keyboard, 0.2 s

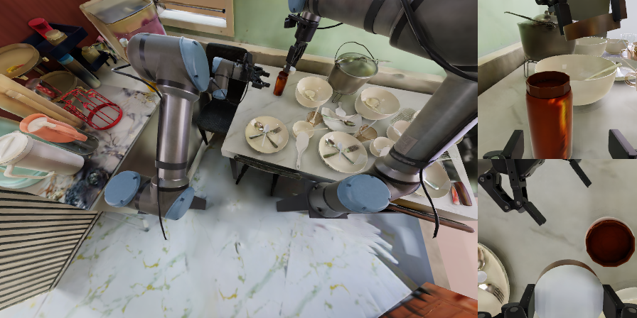R 253 452 682, -17 97 -20, 63 26 73, 62. L 169 545 719, 97 25 -5, -5 2 -100, 79. Camera 648, -1 92 38, 100 1 0

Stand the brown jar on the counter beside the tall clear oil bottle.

R> d3 f2 w3 i1 l1 x13 L> d3 f5 w6 e1
